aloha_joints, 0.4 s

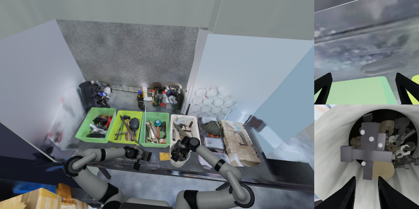R joints 23 126 62 -134 25 -12 -84, 385 -207 133, 4 -18 -98, 58 80 -13, 29. L joints 36 141 68 -144 -21 -18 -40, 391 81 36, 43 -13 -89, 29 96 0, 88. Camera -46 -30 1044, 70 4 -71, 7 -100 2
[0.630, 2.455, 1.187, -2.516, -0.371, -0.320, -0.694, 0.98, 0.396, 2.196, 1.080, -2.346, 0.433, -0.210, -1.458, 0.33]

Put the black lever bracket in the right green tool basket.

[0.680, 2.460, 1.205, -2.486, -0.394, -0.340, -0.704, 1.00, 0.390, 2.220, 1.038, -2.359, 0.402, -0.210, -1.414, 0.33]
